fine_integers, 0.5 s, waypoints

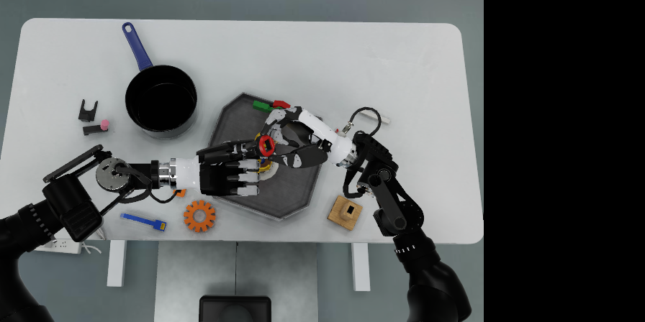R 374 -45 330, -52 64 57, 85 31 42, 35, tips -54 110 197, -55 180 186, -64 128 153, -84 130 144, -104 131 134. L 371 -39 327, 41 -63 66, 2 -71 -70, 34, tips 39 124 192, 43 184 194, 56 131 159, 76 135 150, 96 137 141. Camera 181 -6 993, 24 0 -97, 2 -100 0
37412,-4472,32987,-1877,-10284,-13055,3467,-5356,10958,19668,-5510,17997,18636,-6355,12831,15266,-8400,13047,14422,-10357,13088,13383,37121,-3943,32703,-5700,10931,-26897,3435,3852,12380,19238,4346,18433,19425,5567,13058,15910,7574,13450,15025,9558,13746,14088

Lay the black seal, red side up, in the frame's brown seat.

37433,-4479,32989,-1861,-10289,-13042,0,-5356,10951,19668,-5510,17997,18636,-6355,12831,15266,-8399,13047,14421,-10357,13088,13383,37117,-3946,32703,-5685,10929,-26889,4794,3862,12142,19290,4288,18645,19362,5567,13058,15910,7574,13450,15024,9558,13746,14088
